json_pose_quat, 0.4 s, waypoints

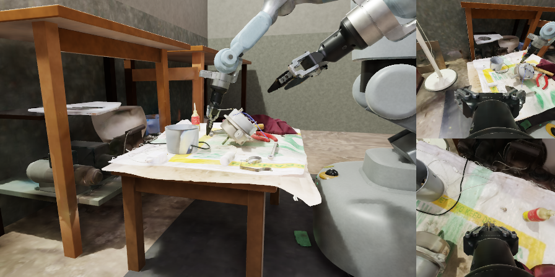R 592 -92 17, 23 13 -97, 49 -87 0, 7. L 291 324 204, 77 -23 -59, -27 -96 3, 104. Camera 237 983 230, 31 -93 -20, -95 -31 -1
{"right": {"position": [0.592, -0.092, 0.017], "rotation": [0.033, -0.959, -0.253, -0.127], "gripper": 0.007}, "left": {"position": [0.291, 0.324, 0.204], "rotation": [0.074, 0.885, -0.114, 0.446], "gripper": 0.104}}

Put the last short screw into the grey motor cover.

{"right": {"position": [0.587, -0.014, 0.098], "rotation": [0.089, -0.936, -0.302, -0.157], "gripper": 0.000}}
